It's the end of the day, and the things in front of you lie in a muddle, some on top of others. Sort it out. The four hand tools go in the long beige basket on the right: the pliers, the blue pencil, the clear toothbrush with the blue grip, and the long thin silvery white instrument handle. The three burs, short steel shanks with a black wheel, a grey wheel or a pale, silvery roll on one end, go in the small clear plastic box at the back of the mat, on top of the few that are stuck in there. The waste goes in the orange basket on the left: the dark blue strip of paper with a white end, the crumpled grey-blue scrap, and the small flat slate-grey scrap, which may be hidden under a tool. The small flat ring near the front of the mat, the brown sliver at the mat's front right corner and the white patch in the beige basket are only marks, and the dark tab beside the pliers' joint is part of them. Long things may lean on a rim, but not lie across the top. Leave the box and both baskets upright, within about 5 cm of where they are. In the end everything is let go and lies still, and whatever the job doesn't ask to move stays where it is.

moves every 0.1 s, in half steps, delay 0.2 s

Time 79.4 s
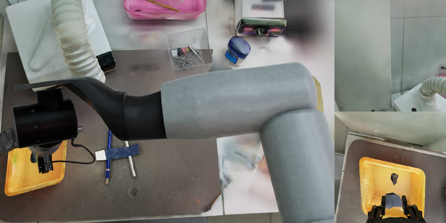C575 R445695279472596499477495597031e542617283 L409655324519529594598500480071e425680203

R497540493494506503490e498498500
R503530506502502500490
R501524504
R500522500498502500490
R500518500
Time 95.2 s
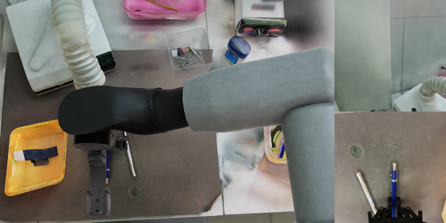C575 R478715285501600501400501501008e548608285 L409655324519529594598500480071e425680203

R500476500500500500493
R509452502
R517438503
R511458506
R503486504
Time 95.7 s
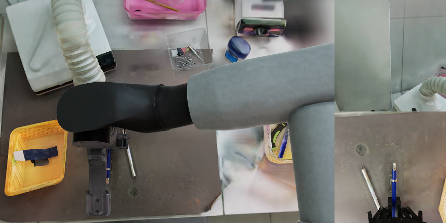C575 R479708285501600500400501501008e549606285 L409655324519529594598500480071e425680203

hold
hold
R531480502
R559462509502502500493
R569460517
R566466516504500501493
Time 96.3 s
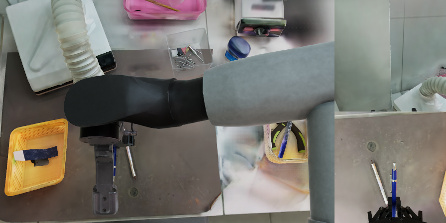C575 R484703285501600501400501501008e555601284 L409655324519529594598500480071e425680203

R568472515e558454483
R568476513e555454479
R571476517504502499493
R570478515
R570482513
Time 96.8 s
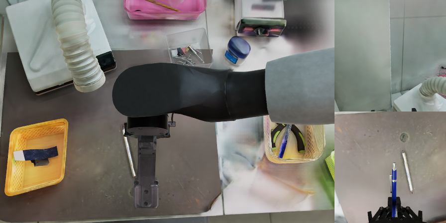C575 R501695289500600503400500501008e571591281 L409655324519529594598500480071e425680203

R572486514504502499493
R572486514
R570488513
R570490515504502501493
R572490514
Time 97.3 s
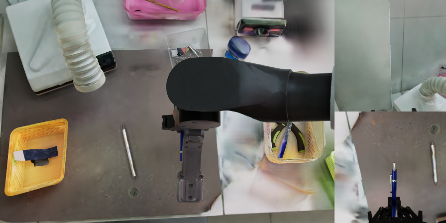C575 R519691292501600505400501501008e587587273 L409655324519529594598500480071e425680203

R572492513
R570492515
R570494513504502499493
R572494513
R571496511e559530446
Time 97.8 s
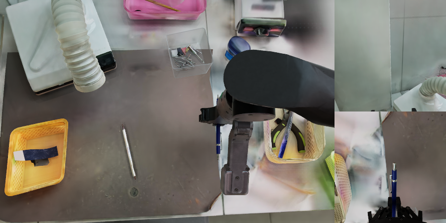C575 R538689296501600507400501502008e602587263 L409655324519529594598500480071e425680203

R572496514502502502493e556536444
R570498513
R572498513502504502493
R572498516
R572500514504502501493
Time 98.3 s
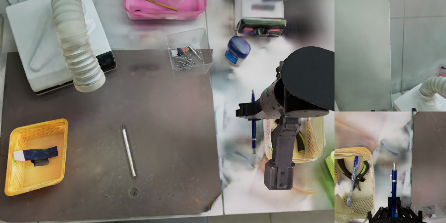C575 R556688298501600509400501501008e615593250 L409655324519529594598500480071e425680203

R572502516e531540449
R570504513e526540454
R565518512502504500493
R561530510
R542542506502502502493
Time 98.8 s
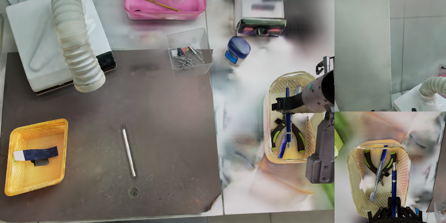C575 R574688302501599512400501502008e623600238 L409655324519529594598500480071e425680203

R527550501502504502493
R511552496
R505546495
R501536496e498514509
R502530498e499516506
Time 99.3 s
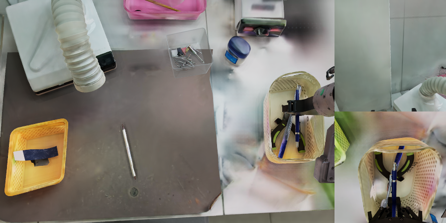C575 R582699304500599514400500503008e624603235 L409655324519529594598500480071e425680203

R502526498
R502520498
R502516502
R502516502
R502518500
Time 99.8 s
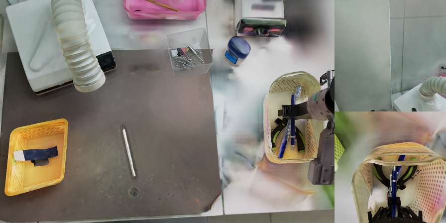C575 R582705303500599514400500503008e624605237 L409655324519529594598500480071e425680203

R502518498
R502512498
R502504500
hold
hold
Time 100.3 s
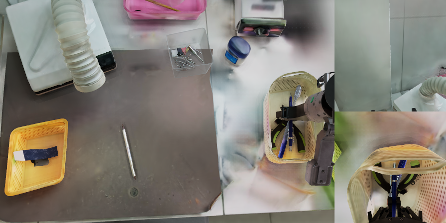C575 R582708303501599514400500503008e623606238 L409655324519529594598500480071e425680203

hold
R500502500502500500514
R500502500502500500510
R499502496500500500507
hold
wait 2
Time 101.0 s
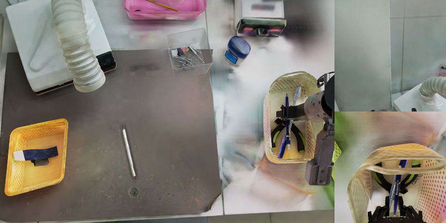C575 R582708303501599515400500503017e623606237 L409655324519529594598500480071e425680203

R498464500
R494428499498498498500
R471418506500494500500
R452426503500490500500
R438450496500490500506
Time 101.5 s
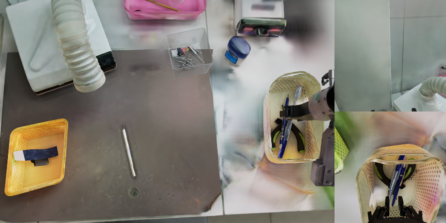C575 R581700302501599512400501503017e624605236 L409655324519529594598500480071e425680203

R430466497502492500506
R429476491498492500505
R456484496
R457492498
R440496493500496500500
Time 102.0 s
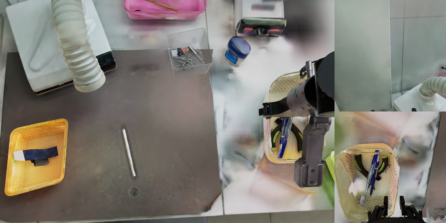C575 R566690300500599510400501496023e621601242 L409655324519529594598500480071e425680203

R424496488498490500500
R453496491498494498500
R454498493498494498500
R439502491
R426502488498494500500
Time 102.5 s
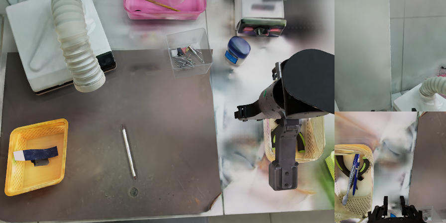C575 R553689298500600509400501493023e615598251 L409655324519529594598500480071e425680203

R453500491498494500500
R454502493500494498500e462474536
R439504490498494498500e448470547
R431502491498492498500
R457500498
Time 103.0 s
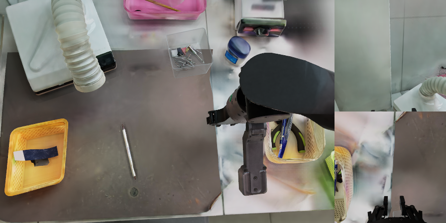C575 R538690295500600507401501489023e606595262 L409655324519529594598500480071e425680203

R454504495500496500500
R439508491498496500500
R426508488498492500500e429484542
R454504495e450478524
R458506496500496498500
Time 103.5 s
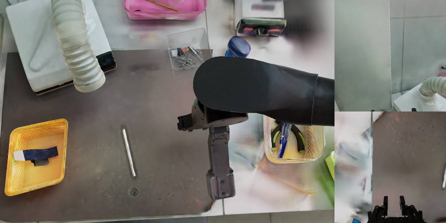C575 R523692292500600505401501485023e594593271 L409655324519529594598500480071e425680203

R442512493498496498500
R427516490498494500500
R454510493
R456512492498496500500e450498516
R441518491498494500500e434502519
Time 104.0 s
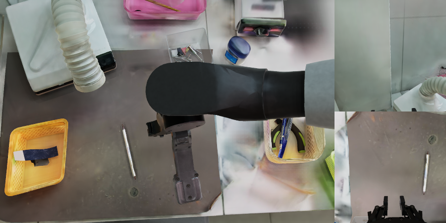C575 R510694290500600504402501481023e579592278 L409655324519529594598500480071e425680203

R437522492500494498500
R456516492
R464516495498496500500
R467518496
R468516494
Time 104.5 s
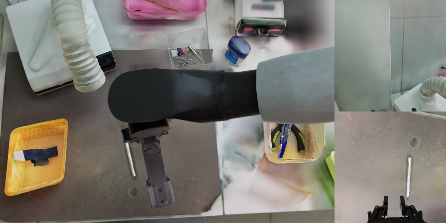C575 R498699288501600502403501477023e567593282 L409655324519529594598500480071e425680203

R473512497498498500500e470504504
R477510498e474502503
R484510501
R485508499
R487508498500498500500
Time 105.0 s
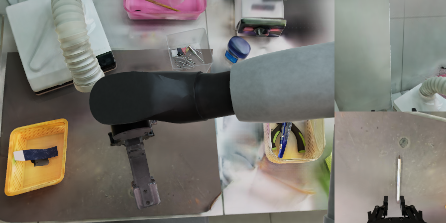C575 R491702287501600501403501475023e560596284 L409655324519529594598500480071e425680203

R487508498
R485508499
R490504500
R494502501
hold
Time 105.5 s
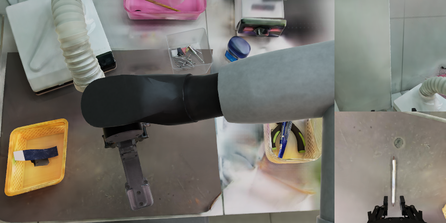C575 R489704286501600501403501474023e557597284 L409655324519529594598500480071e425680203

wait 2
R498512500
R500526500
R504542497
R504552497
R503538495e503540504
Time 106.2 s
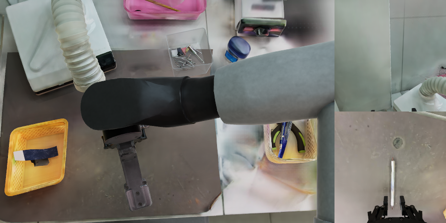C575 R488708286500600501403501474023e556600284 L409655324519529594598500480071e425680203

R502520498e509534502
R498510498498502502477
R500506500498500500477
R500502500500500500487
R500500500500500500495
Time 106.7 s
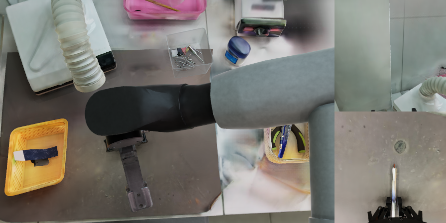C575 R489715286500600501403501474009e556606285 L409655324519529594598500480071e425680203

R500486500500500500495
R500474500500500500495
R507452503
R515438503
R509456506
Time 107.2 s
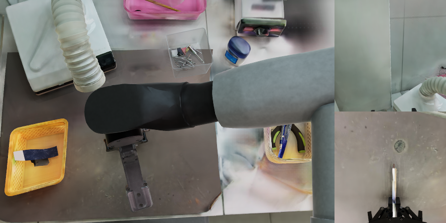C575 R489712286501600500403501475006e557605285 L409655324519529594598500480071e425680203

R501484504
hold
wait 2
R529478504502502500495
R557458509502506500495
R569456517504508501495
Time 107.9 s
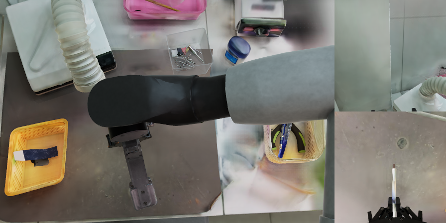C575 R491705286500600501403501475006e562600284 L409655324519529594598500480071e425680203

R566464516504506501495
R568470515504506499495
R541482510e531468484
R543486510e531470482
R559482511502504500495
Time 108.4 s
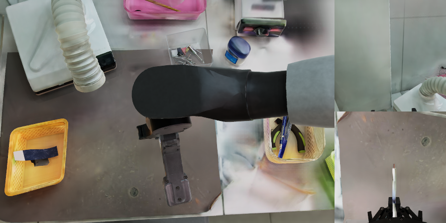C575 R507696289500600503402501480006e577592279 L409655324519529594598500480071e425680203

R571480517504508501495
R541486510
R543490510
R559488511502504500495
R572486514502508500495
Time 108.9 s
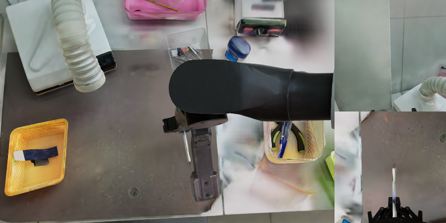C575 R519692292500600505401501483006e588588274 L409655324519529594598500480071e425680203

R543492510
R545494512502504502495
R562492512504504501495
R572490514504506499495
R540494508
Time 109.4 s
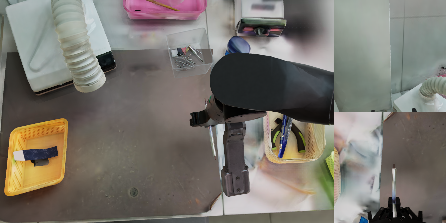C575 R533690295500600506401501486006e599587266 L409655324519529594598500480071e425680203

R542496508502504500495e537518468
R561496510502504502495e550528456
R572496513502508502495
R542498508
R543498510
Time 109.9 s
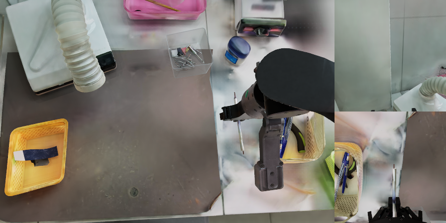C575 R548688298500600508401501490006e610591256 L409655324519529594598500480071e425680203

R562498514502504502495
R574498516502508502495e540534445
R543498510502506500495e524526467
R543502510502506502495
R560502513502506502495
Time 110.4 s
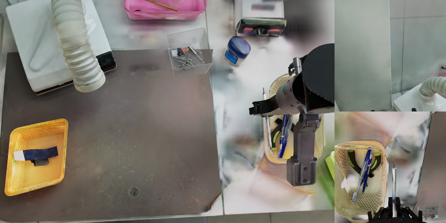C575 R562688300501600510400501493006e618595245 L409655324519529594598500480071e425680203

R574504514502508500495
R543502510
R540514508502506502495
R553526512504506501495
R548542505502510500495
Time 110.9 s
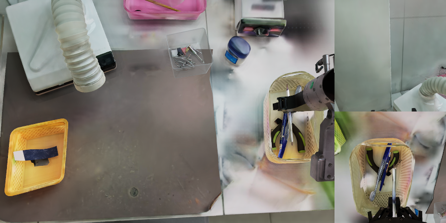C575 R574689303501599512400501497006e623600238 L409655324519529594598500480071e425680203

R527548501502510502495
R512550498500506500495e500520502
R505544495
R501538496
R502530498
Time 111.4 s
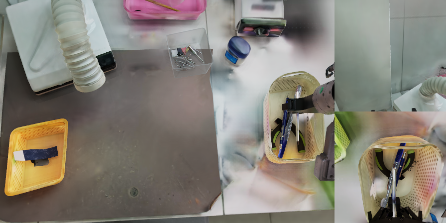C575 R582698305501599514400501503006e624604236 L409655324519529594598500480071e425680203

R502524500
R502520500
R502518500
R502516498
R502516500
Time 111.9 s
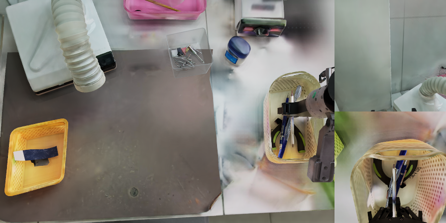C575 R581705304501599514400501503006e623605238 L409655324519529594598500480071e425680203

R502516500
R502512500
R502506500
hold
hold
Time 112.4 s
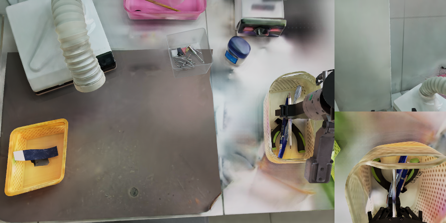C575 R581708304501599514400501503006e623605239 L409655324519529594598500480071e425680203

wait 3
R502500500502502502514
R500500500502500502512
R499500496500500500509
hold
hold
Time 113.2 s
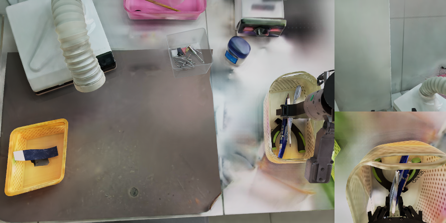C575 R582708305501599515400501503016e623605239 L409655324519529594598500480071e425680203

hold
hold
R499460504
R496422509
R488392531
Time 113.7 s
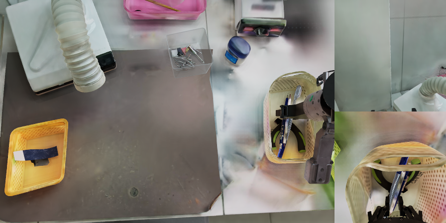C575 R582707304501599514400501503017e623605239 L409655324519529594598500480071e425680203

R482386542
R478386555504498501540
R477388560504500499540
R488432541504500499540
R496474521504498499522
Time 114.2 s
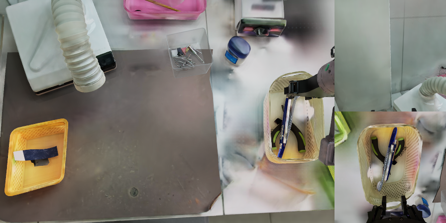C575 R578682310500599513400500504039e622600239 L409655324519529594598500480071e425680203

R501498504500500500510
hold
hold
hold
hold
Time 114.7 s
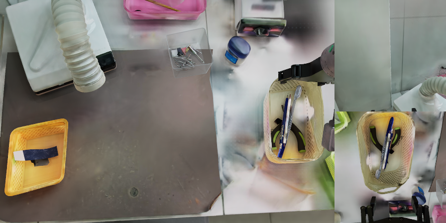C575 R576676314501599514400500503070e621597242 L409655324519529594598500480071e425680203

hold
hold
hold
hold
hold
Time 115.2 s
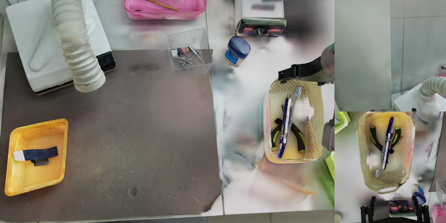C575 R577676314501599514400500503070e621597242 L409655324519529594598500480071e425680203

hold
hold
hold
hold
hold
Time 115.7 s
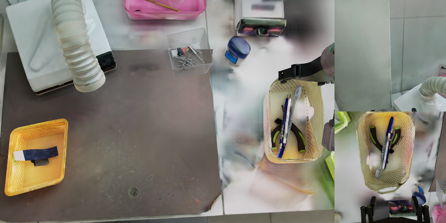C575 R577676314501599514400500503070e621597242 L409655324519529594598500480071e425680203

done
